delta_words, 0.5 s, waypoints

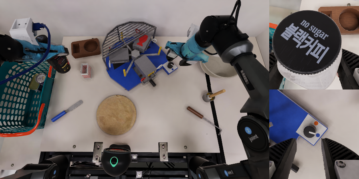R 185 495 289, -9 98 20, 94 15 -30, 40. L -330 445 289, -8 86 50, 99 0 16, 71. Camera 588, 0 95 30, 100 0 0

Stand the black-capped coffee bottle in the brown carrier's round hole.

R left 5 down 30 away 10 tipnear 2 ccw 6 open 1 L right 30 away 40 tipaway 5 cw 8 close 41
